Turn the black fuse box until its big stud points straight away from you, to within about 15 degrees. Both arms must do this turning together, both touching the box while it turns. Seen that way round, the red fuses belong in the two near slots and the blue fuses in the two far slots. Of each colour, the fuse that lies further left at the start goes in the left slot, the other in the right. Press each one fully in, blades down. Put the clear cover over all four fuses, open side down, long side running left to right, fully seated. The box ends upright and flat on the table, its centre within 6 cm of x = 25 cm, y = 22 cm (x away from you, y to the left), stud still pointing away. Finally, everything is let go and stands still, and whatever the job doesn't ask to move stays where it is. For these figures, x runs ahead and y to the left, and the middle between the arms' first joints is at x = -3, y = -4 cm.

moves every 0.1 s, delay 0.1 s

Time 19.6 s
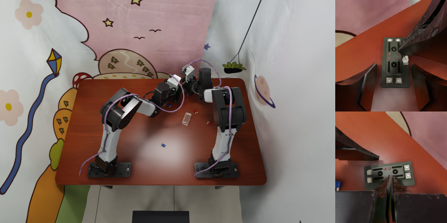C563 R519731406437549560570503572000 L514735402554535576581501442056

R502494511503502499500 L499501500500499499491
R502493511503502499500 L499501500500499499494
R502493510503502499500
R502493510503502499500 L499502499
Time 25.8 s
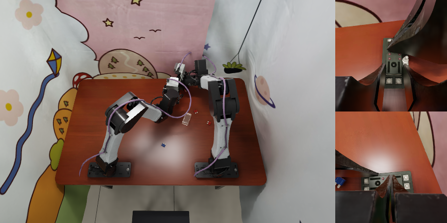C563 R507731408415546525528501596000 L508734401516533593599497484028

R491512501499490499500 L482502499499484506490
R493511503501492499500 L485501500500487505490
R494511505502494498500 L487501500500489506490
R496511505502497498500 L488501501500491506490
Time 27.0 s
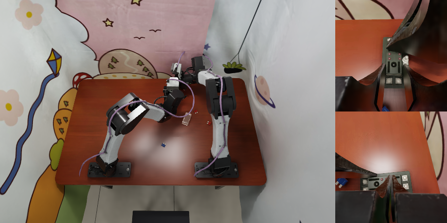C563 R503731407412546515518500598000 L505734400503535594600500497028

R500475516511501500500 L496500502501499501528
R501475516511501500500 L499499503501500500520
R501475516511501501500 L504493504503501497500
R501475516511501501500 L505493504502502497500
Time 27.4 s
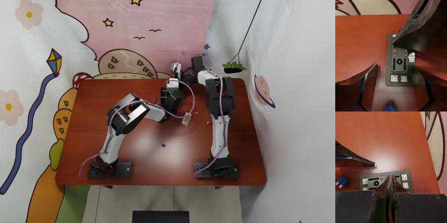C563 R503731407413546516518500598000 L503736399499537593600504500055

R501475516511501501500 L505493504502502497500
R500476515510500501500 L505493504502502497500
R514475513513507502500 L505483493501510496500
R527475512516513503500 L505473481500519496500
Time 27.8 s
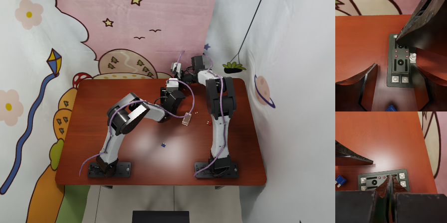C563 R504729408414547519519496598000 L503736400500536593600504499055

R535482504514520503514 L504468476500525496491
R540489503511526503508 L505463478500529496491
R529492504508528504520 L509465488501530494479
R517490507507528504512 L509471492501531494484
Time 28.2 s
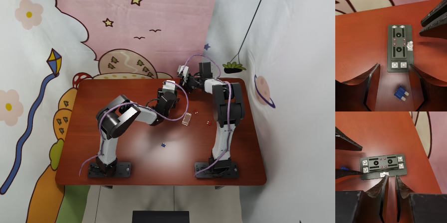C563 R515728402420547539540492591012 L500733393520541589597503477040

R508486510507528505525 L510477494501532495476
R505484510507529506516 L511481493501534495485
R500484507506528506520 L512480493501534495484
R498485507506528506511 L511478492502533494492
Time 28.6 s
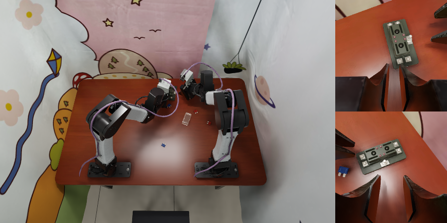C563 R518729399433547558562493578041 L498734393541546579588501453013

R499484508507529506512 L510477492502532495493
R500485507507529506506 L508478491502532495500
R501486506508530506505 L506481491501531496496
R502485507508530506500 L506481492500531497500
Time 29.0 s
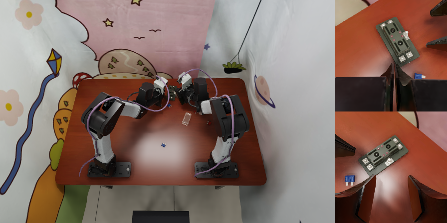C563 R516730395449547572579494561053 L496734393560547565575497434000

R501484507509530506500 L508480494500530497500
R501483508509530506500 L509479497500530497500
R501483508509530506500 L509485497499529497500
R502484508509530506500 L508492495496529498500
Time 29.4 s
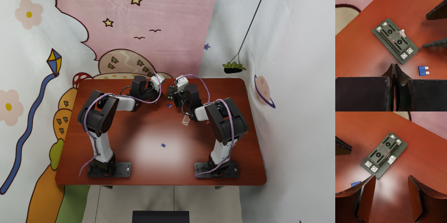C563 R514730393467547582591493541053 L495729396574545550558497418000

R502486509509529506500 L510497495494529499500
R502488508509529505500 L511497494493529499500
R502490510508529505500 L513495495493529499500
R500492512508530505500 L512495493492529499500
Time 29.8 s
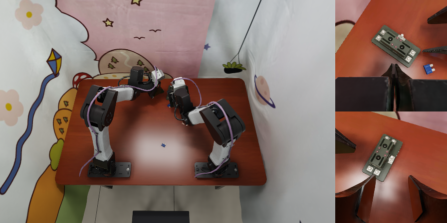C563 R513729391487544589598492518053 L496729400582548531538495408000

R496493514507523505500 L511494496495523498500
R495495513506517505500 L509492496497518498500
R496498510504511504500 L508492496499513497500
R494500509503508504500 L508490498500510497500
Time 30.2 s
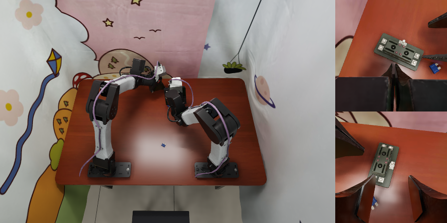C563 R511727393500539592600494502053 L498729404586548518522496403000

R492500509502506503500 L507489500500508497500
R492500508502505503500 L506489500500507497500
R492501508502504503500 L506489501500506496500
R493503507502503503500 L506490500499506496500
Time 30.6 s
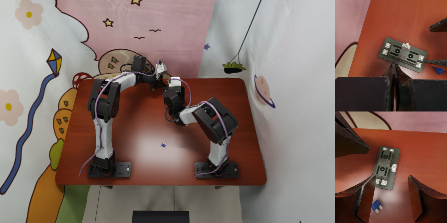C563 R509726393502538593600496499053 L499727406586548516519499402000

R492503507502503503500 L507490500499506496500
R491502507502503503500 L507490500499506497500
R492500508502503503500 L506490497499505497500
R494500508502503502500 L505491494498505497500
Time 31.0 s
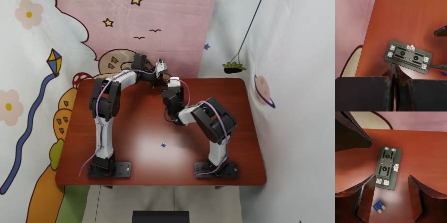C563 R508726393503538593600497499053 L500726409587547516517502401000

R496502507502502502500 L505493492497504496500
R497503506 L505493492497504496500
R496503506 L505492493497504496500
R496503506 L505493493497504496500
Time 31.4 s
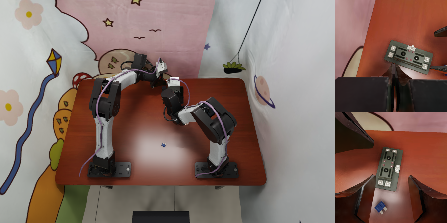C563 R508727393503538592600497498053 L500726408587547515516501401000

R496500506502502502500 L504493494497503497500
R496495506503502502500 L503495496498502498500
R497493505503501502500 L501497498
R498495503503501502500
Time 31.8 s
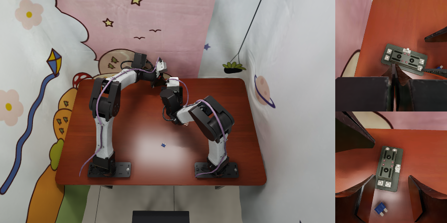C563 R507727394504538593600497496053 L501725407589545511513499401000

R499498501
hold
hold
hold
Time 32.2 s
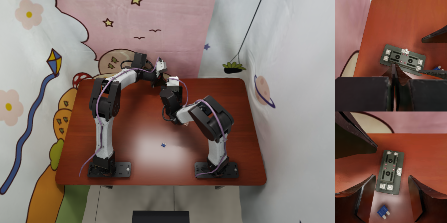C563 R507726395504536593600499496053 L501724407589545511513498401000

R501502499
R501502499
R501502499
R501502499
R501502499
R501502499
R501502499
R501502499
R501502499
R501502499
R501502499
R501506502499507499500 L506503501501499500500
R502511505499515498500 L512506502502499500500
R497512508500515499500 L514508501
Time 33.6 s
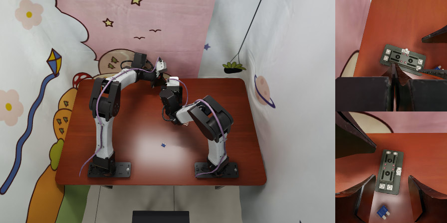C563 R507729395509536593600498491053 L501725407589545511513499401000

R493507509501512501500 L514510500
R497505506500508501500 L514510498
R499505504500506500500 L511511497
R501508501499504499500 L508514496
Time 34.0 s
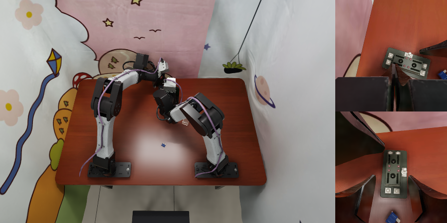C563 R505731397516535592599500483053 L504726408589544512513501401000

R501511499498503498500 L506515494498499501500
R501507500 L505514493
R500502501499501499493 L505512492497500501500
R499498501500501500493 L505511492
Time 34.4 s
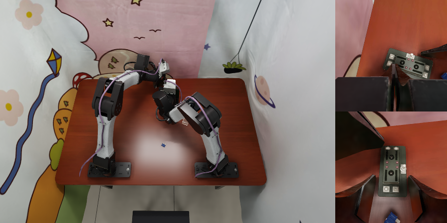C563 R505735397518536591598498482052 L504728409589544513514501401000

R499497501500501500495 L505509493
R499497502 L505508493
R499497502 L505508493
R499497502 L504507493
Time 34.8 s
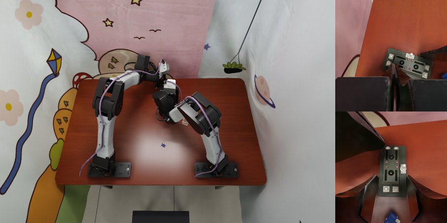C563 R505734397518536592598498481047 L505729408589545512513500401000

R500499501499501499469 L502506496
R501500499499500499469 L500503499
R501502498499500499481
R501502498499500499489
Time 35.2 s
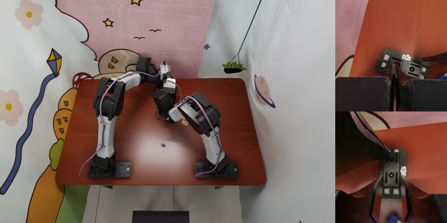C563 R505734397519536592598499480028 L505730407589545512514499401000

R501502499499500499489
R501502499499500499489
R501501499 L500503501
R501502499 L500506502502500500500
R501502499 L500507502
L500508501
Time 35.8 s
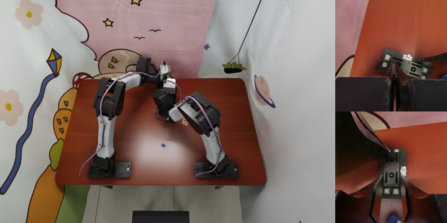C563 R505734397519536591598499480028 L505731407588545512514500401000

L500507500500500500500
L499510499
L499511498
L499511497
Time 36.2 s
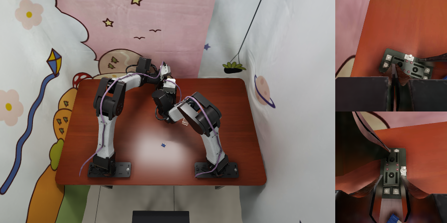C563 R505734397519536591598498480028 L506732408589544513514502401000

L498511497
L498511496497500501500
L498511496497500501500
L498511496496500502500
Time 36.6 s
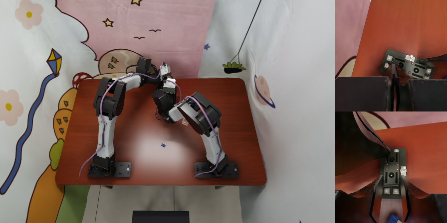C563 R505734397519536591598498480028 L506732408589543513514502401000

L498511496496500502500
L498511496496500502500
L498510496496500502500
R493498501501494501490 L496511497497499502500
R486496503501489503490 L495511498497498502500
R483496502501483503490 L493510500498497501500
R480496501501478504490 L491509502499496501500
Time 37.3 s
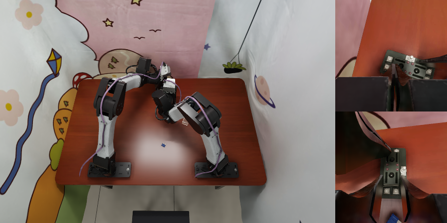C563 R505734398518536592598497482028 L506732408590542514514503401000

R479497499501472504490 L489509495498495502500
R477497497501468504490 L487510488496494503500
R474498495500465503490 L485509487496493504500
R473498493500464502490 L482509488493492504500
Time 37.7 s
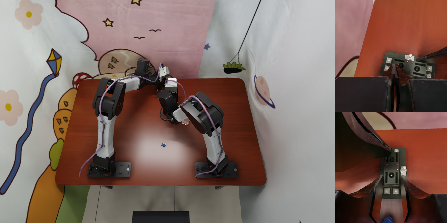C563 R505734399503536593600499498028 L504732408590539518516508402000

R473499491500463502490 L481509489492492504500
R473500489500463502490 L481509489491492504500
R473501488499463502490 L482510487491492504500
R473501486499463502490 L482511486490493505500
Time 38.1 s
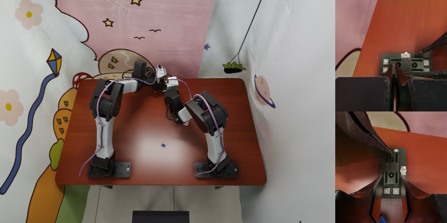C563 R503734400482537591598499520028 L501732408589539523521508403000

R474502484499462502490 L481509492492492504500
R475503483499462502490 L480508499493492504500
R475504481499462502490 L482508492492492504500
R475504479498463502490 L483509485492492504500
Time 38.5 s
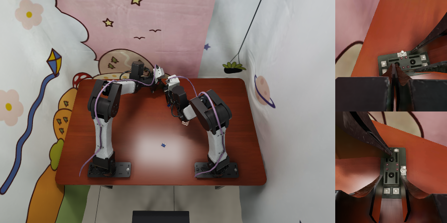C563 R502734401461537584591499542028 L498732408588539525525506403000

R474505478498462502490 L481510483492491504500
R474506479497463502490 L481511484491492504500
R475506480497463502490 L480509494492491504500
R476507481496464502490 L479507501494490504500
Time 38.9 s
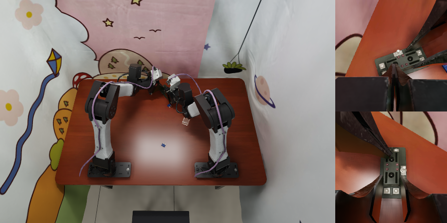C563 R500734400443538573579499562028 L495732405587539529529506405000

R476507479496464503490 L480509494493490504500
R476508477495463503490 L480511486492491505500
R476509475495463504490 L478509492494490505500
R477509475494464504490 L478508499495489504500
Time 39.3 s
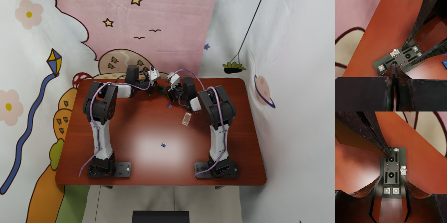C563 R497734401428539557562499578028 L492731405586539533534505406000

R479510475493465504490 L480509494493490504500
R480510473492465505490 L482511486492491504500
R481511470491465505490 L480509491494490505500
R482511468490466505490 L479508498495489504500
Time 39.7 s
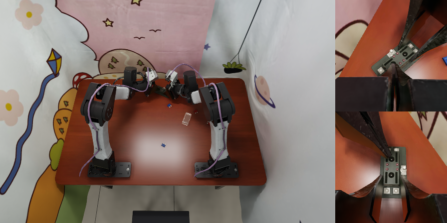C563 R494734403417540539542499591028 L489731404584539538539505408000

R484509472491468505490 L481510492493490504500
R484508474491469506490 L483511484491491504500
R484506478493472506490 L481510489492491504500
R485503484496476506490 L481509496492491504500
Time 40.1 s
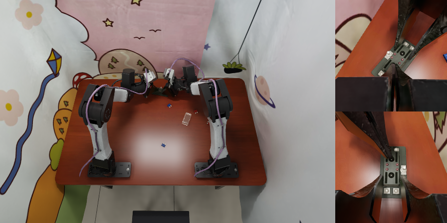C563 R491734403411541519520499598028 L486731403582539542544506410000

R488502488498481506490 L485510492492493503500
R489501492499485507490 L489511485491494503500
R491501490499488507490 L491511484491495503500
R492501490499491506490 L492511485491496503500
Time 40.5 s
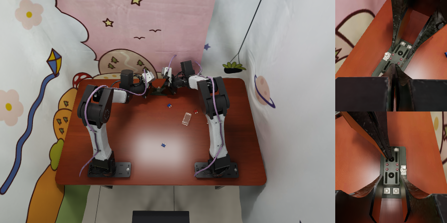C563 R489734404409541509509499600028 L484731403581539545546506412000

R493501491499493506490 L493504491494496503500
R494501491498494506490 L494498494496496502500
R494501491498494506490 L494496496497497502500
R494501491498494506490 L493492497498497502500
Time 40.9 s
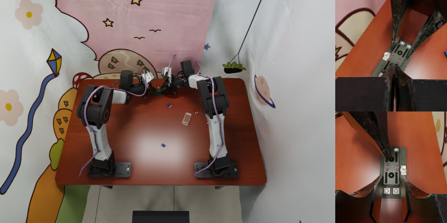C563 R489734404409540508508499600028 L484731403580539545547506412000

R494501491498494505490 L494488497499497501500
R494501491498495505490 L495486497500497501500
R495501492498496504490 L495483498501497501500
R496501493498497503490 L496481500502497501500
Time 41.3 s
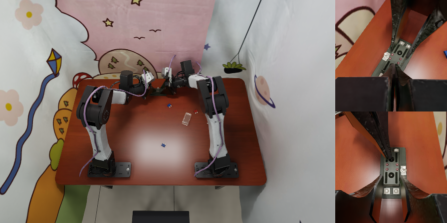C563 R488734403407537505504499600028 L484731402580540546548505412000

R497501495 L496478501503497500500
R497501496 L496476503504498500500
R498501496498499501527 L497476504504498500500
R499501497499500500527 L497476504504498500500
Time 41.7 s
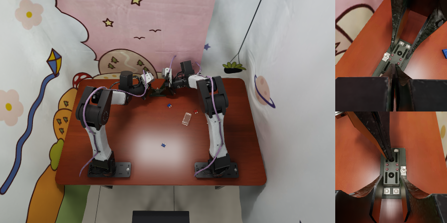C563 R487734402407536502502500600033 L483731401579540546548504413000

R499501499499501499521 L498476504504498500500
R503496504 L498476504504498500500
R505495506502502499500 L498476504504498500500
R505495506502502499500 L497476505505498500500
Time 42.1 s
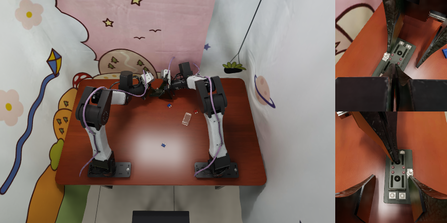C563 R486736400407536500501503600054 L483731401579541546549504413000

R504495506502502499500 L499477505505499499500
R503495505502502499500 L500481505505500499500
R503495505 L501488504503500499500
R502495504 L501494503
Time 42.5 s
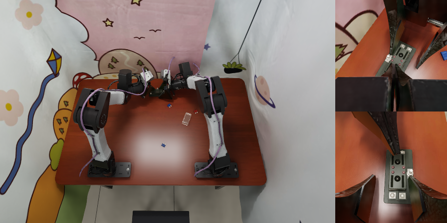C563 R486736400407536500501503600054 L483727401578540548550507413000

R503496504 L501495503
R503496504 L501496503
R502496503 L501495503
R502496503 L501496503
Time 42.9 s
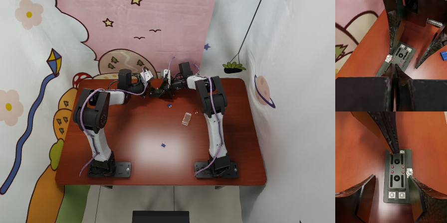C563 R486736401407537501502502600054 L483727401578540548550506414000

R501496501 L501496503
R501497500 L501496503
R500498499 L501496503
L501496502
